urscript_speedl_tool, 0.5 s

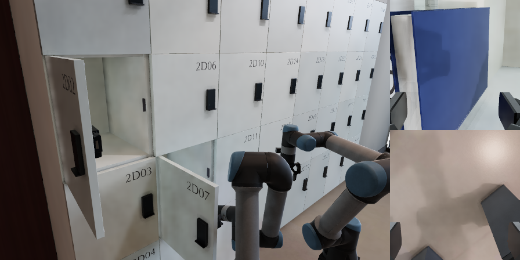R 494 681 1284, -1 100 -5, 100 1 -3, 85. L 65 835 1211, -58 42 70, -27 -91 32, 72. Camera 888, 0 30 95, 100 0 0

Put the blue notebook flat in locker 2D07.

speedl(in_tool([0.000, 0.000, 0.000, 0.00, 0.00, 0.00]), a=5) # right
rq_move(0) # right
speedl(in_tool([0.001, 0.029, 0.064, 0.00, 0.00, 0.00]), a=5) # left
rq_move(39) # left
